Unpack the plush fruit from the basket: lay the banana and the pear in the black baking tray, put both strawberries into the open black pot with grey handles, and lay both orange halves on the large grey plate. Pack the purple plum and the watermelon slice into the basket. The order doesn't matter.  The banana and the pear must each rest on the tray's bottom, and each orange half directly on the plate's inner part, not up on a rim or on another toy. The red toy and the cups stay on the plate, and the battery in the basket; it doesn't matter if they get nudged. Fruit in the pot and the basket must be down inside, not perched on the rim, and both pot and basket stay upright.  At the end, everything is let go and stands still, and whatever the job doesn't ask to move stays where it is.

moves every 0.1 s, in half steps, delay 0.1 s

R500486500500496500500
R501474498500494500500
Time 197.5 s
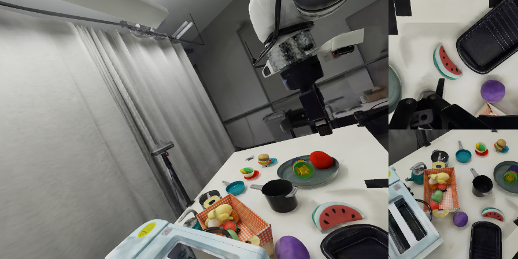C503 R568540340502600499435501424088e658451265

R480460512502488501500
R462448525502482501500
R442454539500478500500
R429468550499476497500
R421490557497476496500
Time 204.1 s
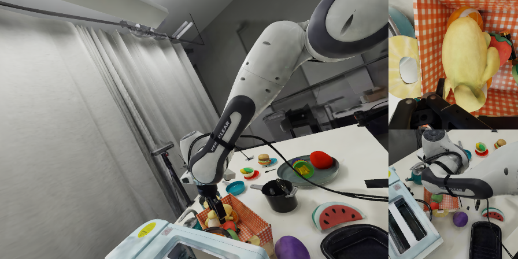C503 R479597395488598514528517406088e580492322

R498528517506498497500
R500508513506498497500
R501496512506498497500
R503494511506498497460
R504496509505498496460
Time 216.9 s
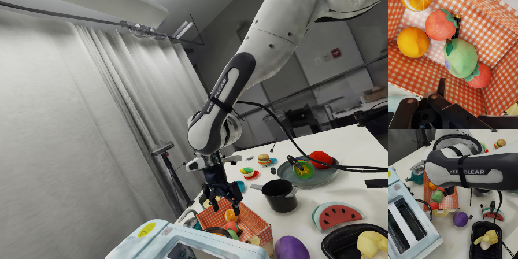C503 R490584374485598487570502429086e590475317

R477550508495492497500
R481550506495492497500
R484548505495492497500
R484548505496492498500
R484548505496492498500
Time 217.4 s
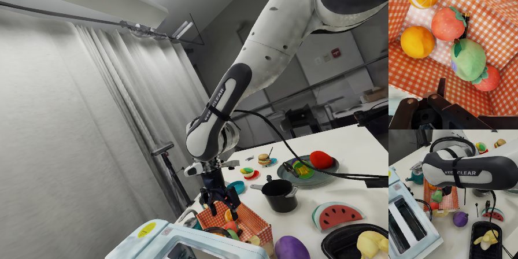C503 R487588375485598487571502430086e588479319

R486544504496492498500
R487540502496492500500
R489536503496494500500
R492532502496494498500
R494530503496494498500
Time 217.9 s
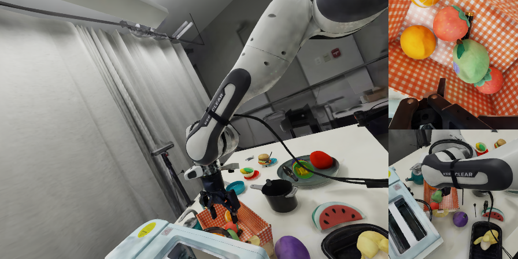C503 R486590375485598486572501431086e586481320

R494530503496494498500
R495528502496496498500
R497520501
R497510501
hold
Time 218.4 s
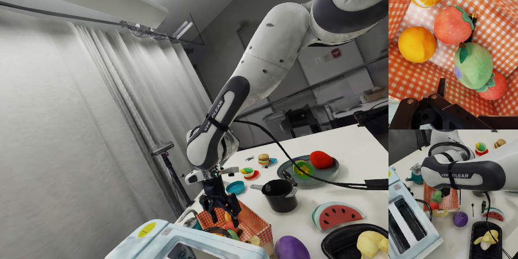C503 R485595376486598485573500432086e585484321

R501492498
R501492498
R504494497
R505496496
R505498496
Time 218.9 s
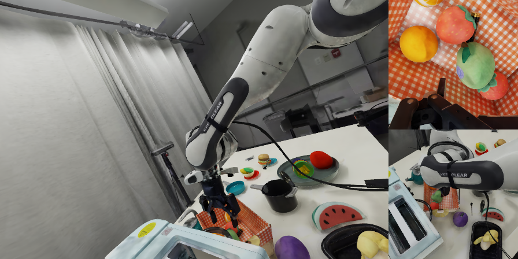C503 R484594376486598485574500432086e584485322

R505498496
R505498496
R505498496
R506498497
R505506496
R503514495
R499536493499502502500
R493556492
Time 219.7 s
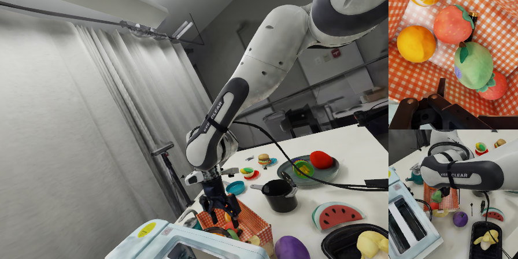C503 R485595375486598484573499432086e584485322

R486574492
R476588494502502505500
R472594494503502506500
R469594494503502506500
R471568498504500505500
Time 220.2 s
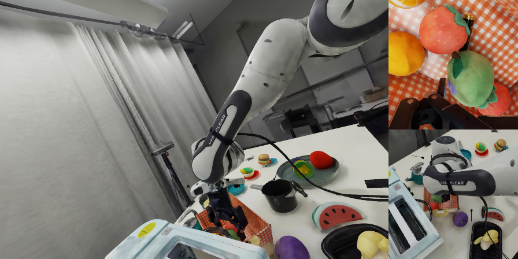C503 R485607372487598483573498431086e582488323

R474542502
R476520507504500505500
R475508512503500506500
R475506512503500506500
R479510509
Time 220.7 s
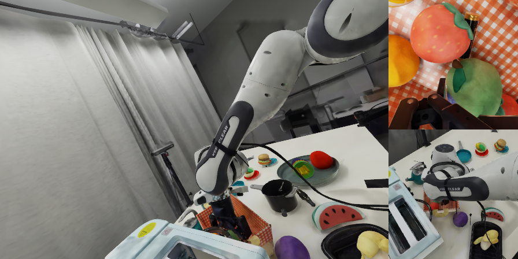C503 R484612372486598483572499431086e580492323

R486512504501500503460
R492510502502500501460
R496506503500500500460
R499500502500500500460
R502498501500500500460
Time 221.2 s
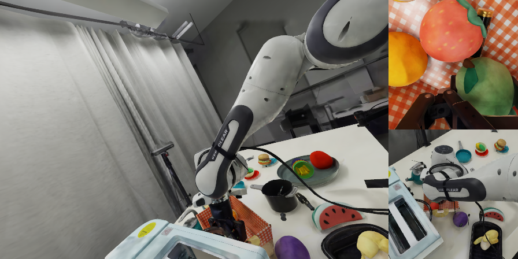C503 R481614373484597484572501431052e579494324

R505498498500500500460
R505498498500500500460
R505498498500500500460
R505498498
R505498498
R505498498
R505500498
R512492495
R518484492
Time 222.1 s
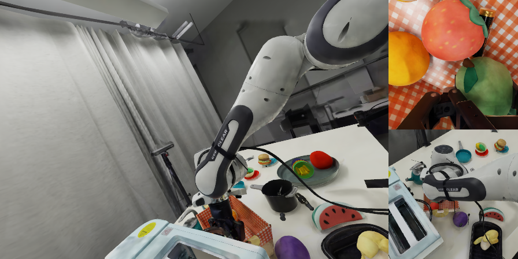C503 R481614373484597484572501431053e580494324

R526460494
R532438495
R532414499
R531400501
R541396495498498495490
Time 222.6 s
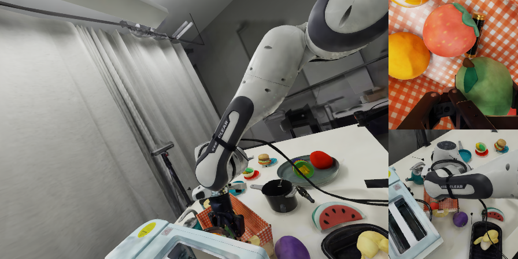C503 R484605374482597486572503431053e583487323

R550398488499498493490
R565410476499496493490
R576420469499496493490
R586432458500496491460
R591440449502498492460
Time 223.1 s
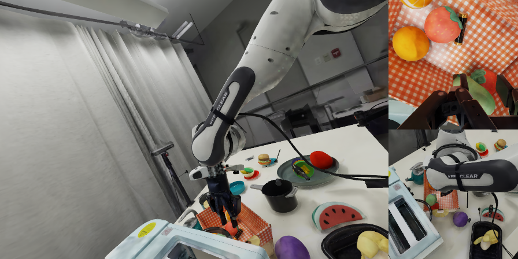C503 R491590373483598486573503431031e590477319

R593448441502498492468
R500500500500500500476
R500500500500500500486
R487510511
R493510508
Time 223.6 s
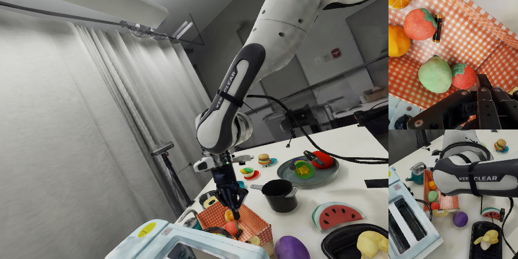C503 R497586368485598485573501432000e595470315

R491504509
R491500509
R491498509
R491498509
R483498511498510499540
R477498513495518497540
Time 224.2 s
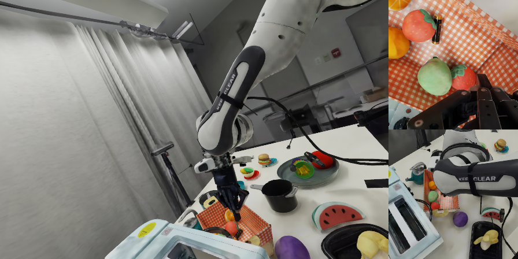C503 R497587368484598485573501432002e594471316

R470500513489530494540
R466502513484540491540
R464502512482546488540
R461502513480548487540
R458504514480550487540
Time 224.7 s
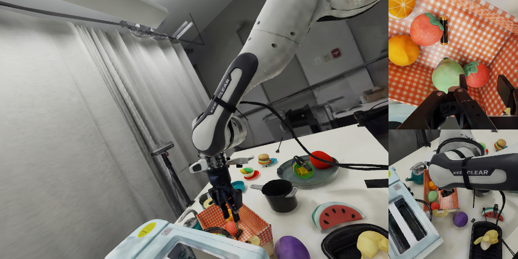C503 R492587371484597484560497420047e592474318

R457506513480550487536
R456508510482550488526
R455510507482550488517
R467508502485536490507
R470508502485534490500
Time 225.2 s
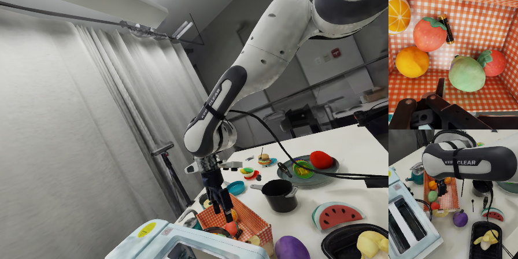C503 R485588375483596479534486407088e587481322

R472506501487532491500
R474504502487530491500
R480504498490524490500
R481504497490522490500
R481504497490524490500
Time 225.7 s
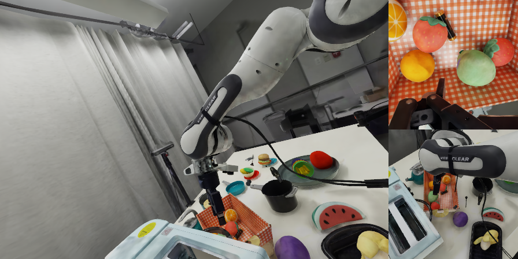C503 R482589376482595476519479404088e584487324

R479506497489524492500
R480506498490524493500
R486504497493518492500
R492502493495512493500
R494498490495508493500
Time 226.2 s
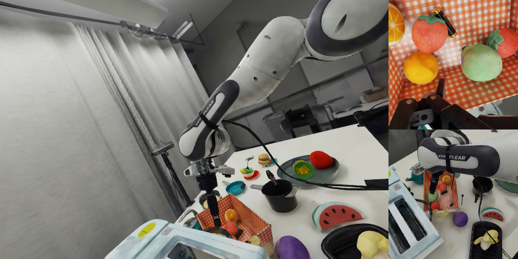C503 R479590378480595474507475403088e582490325

R497496489497506494500
R499496488497504494500
R499498488497504494500
R499498490496502495500
R498500495
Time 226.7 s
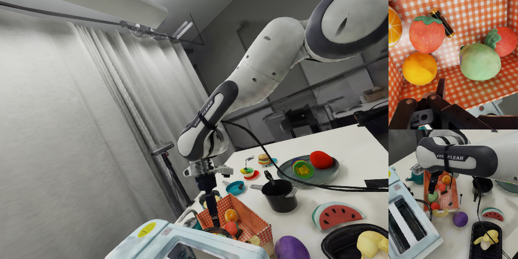C503 R478590377482595473505474404088e581491325

hold
hold
hold
hold
hold
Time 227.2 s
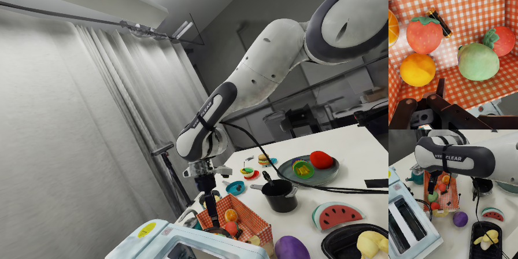C503 R478590377483595473504473404088e581492324

hold
R500508496
R502516492
R500538484
R499558477
R494570474
R490570476
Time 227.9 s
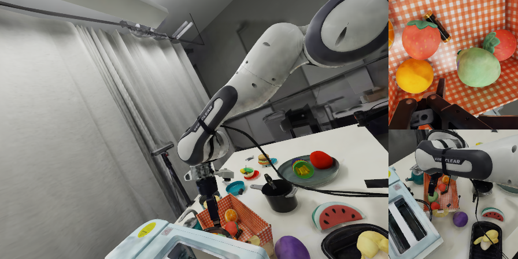C503 R479595375484594471504472404088e580494325

R488562480
R489542487504500505500
R491532491504500505500
R493524492504500505500
R493522492
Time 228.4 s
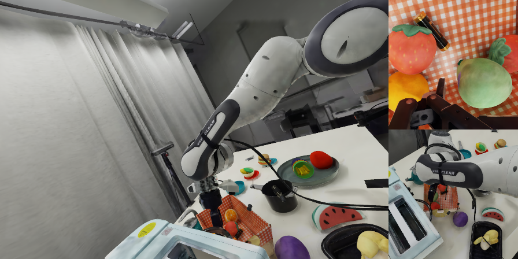C503 R477605372484595471504472404088e578498325

R493522492
R493522492
R493524492
R493524492
R493518492
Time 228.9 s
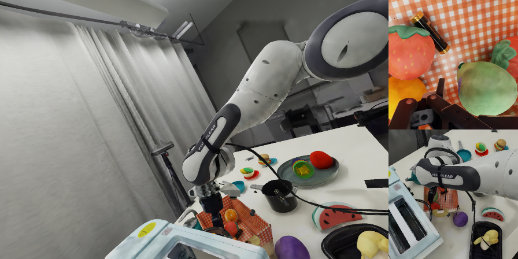C503 R477608371484595472504472404088e577499324

R494512494
R495506497
R495502497
R495502497
R495502497
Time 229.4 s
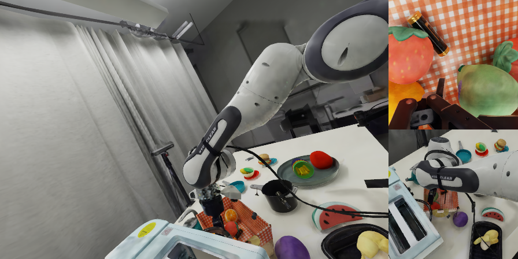C503 R476609371484595472504472404088e577500324

R499502497
R502502496502500501460
R505498498502500501460
R505496498500498500460
R505494498500498500460
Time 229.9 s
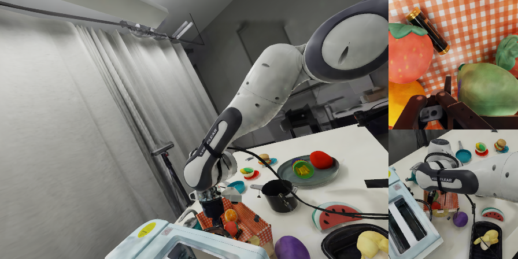C503 R476611370483595473503473404069e577500324

R504494497500498500460
R503496499500498500460
R503498499500500500460
R502498501500500500460
hold
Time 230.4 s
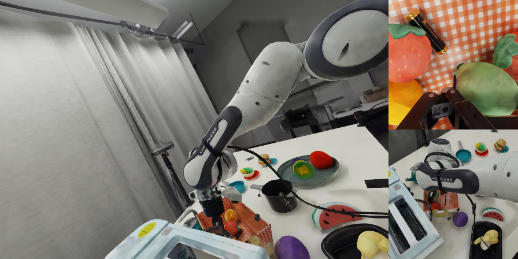C503 R476610370483595473504473404056e577499324

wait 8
R508492498
R514486496
R523462499
R529442505
R531420510501498498490
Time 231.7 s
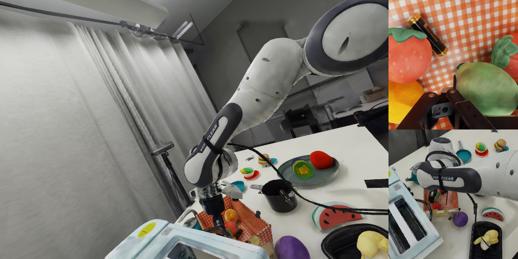C503 R477608371482595473504474404056e578496324

R532408513501496498490
R546408502504488493490
R560414494506484489490
R573428478508480486490
R582438467510480485490
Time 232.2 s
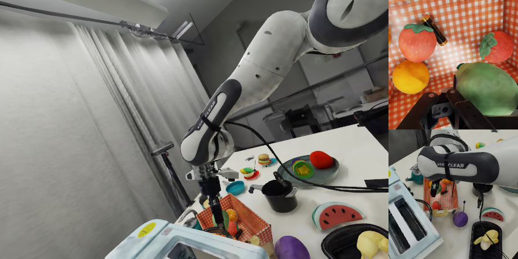C503 R482592373483595475508477403056e583486322

R590448456511480483490
R594454444511480483490
R595460438513480484490
R594464435513480484490
R594470435515480485490
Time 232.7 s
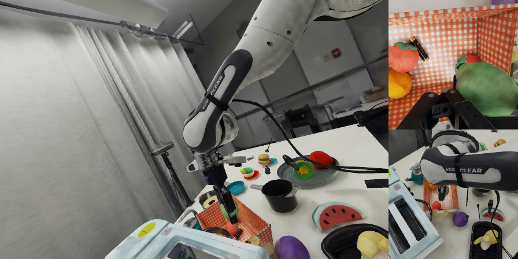C503 R496582363494598480520481404056e592472314

R589472437516480488490
R584478437516480491490
R583480436516480491490
R581482435516480491490
R578482435516482491490
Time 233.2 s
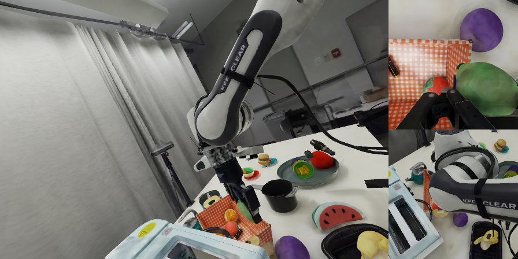C503 R510579350503599486532486406056e601461304

R575484434517482493490
R570486433517482493490
R568488432517484493490
R565490431517486493490
R561492429517486493490
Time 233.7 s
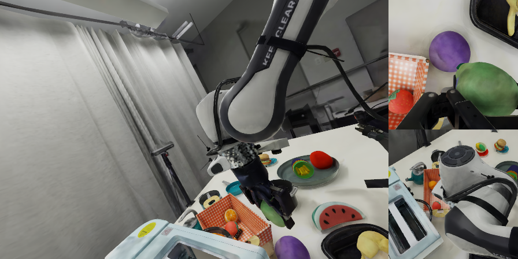C503 R522579338509599494543490410056e609455296

R559494429517486493490
R556496430516488495490
R555498432516488495490
R552502433516488495490
R551504435516488495490
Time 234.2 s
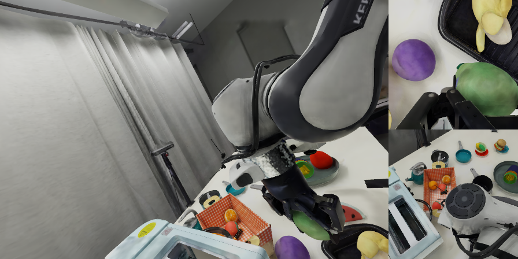C503 R534581323516599502553494416056e618451289

R548508433516486495490
R545512433518486496490
R543518437517486498490
R541524441517486498490
R538534446517488498490
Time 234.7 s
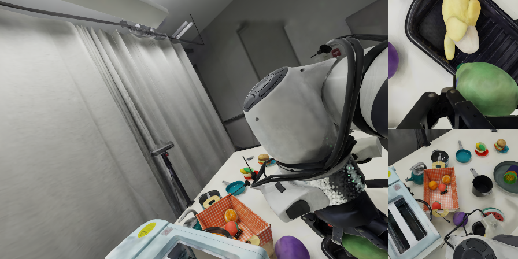C503 R545586309520597512563496423056e624449283

R536540451515488497490
R530552462515486497490
R524560472515486497490
R508546486512492499490
R497550496509494500490
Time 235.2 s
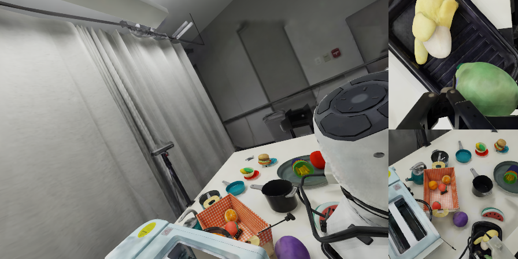C503 R556597300523595523573499431056e623449281

R490548506506496501490
R488548509506498501490
R484538509506500501490
R482534513505502503490
R480530516504504505490
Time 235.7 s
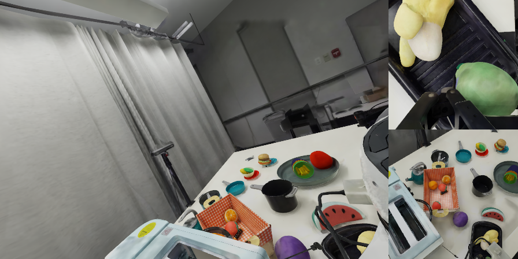C503 R559604300523594526576499435056e617451283

R479526518503506504490
R479524518503506504490
R479522518503506504490
R477520517504506505490
R477520517504506505490
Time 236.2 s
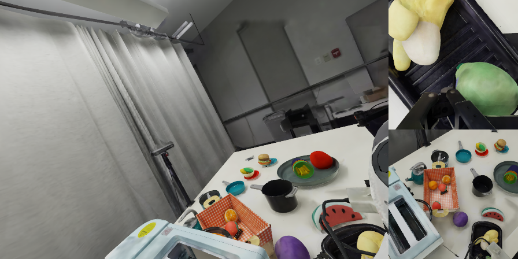C503 R560609301524593527576499435056e613452285

R475518516503506504490
R474512515503506504490
R472506514502506505490
R470502513503506506490
R470500513503506506490
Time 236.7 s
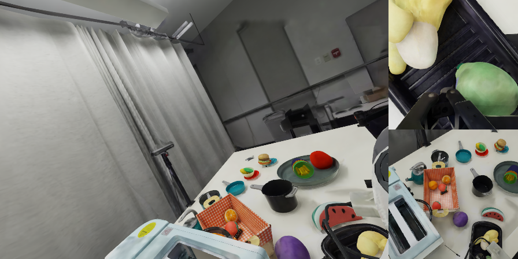C503 R561611301524594526576499435056e611453287

R472500514504506505490
R475500512503504504490
R480502507
R489502503
R496502500
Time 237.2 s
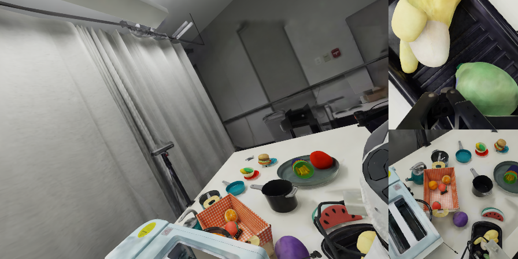C503 R557611303522594527574502433056e610453287

hold
hold
hold
hold
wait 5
R503498499501500498520
